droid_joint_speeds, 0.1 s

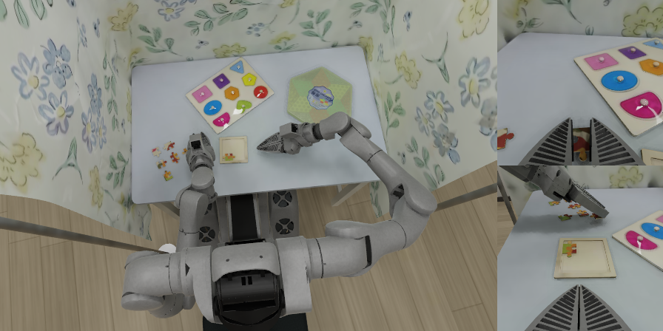R joints -66 -65 -40 -101 30 -9 57, 433 -91 39, 6 78 -62, 100 -8 -1, 0. L joints 104 0 17 -134 -19 59 39, 509 147 35, 78 11 -62, 13 -99 -1, 22. Camera -11 -11 1272, 29 -2 -96, -10 -99 -1

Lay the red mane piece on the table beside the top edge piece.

[0.00, 0.00, 0.00, 0.00, 0.00, 0.00, 0.00, 1.00, -0.05, -0.17, -0.30, 0.12, -0.02, -0.11, 0.10, 0.85]
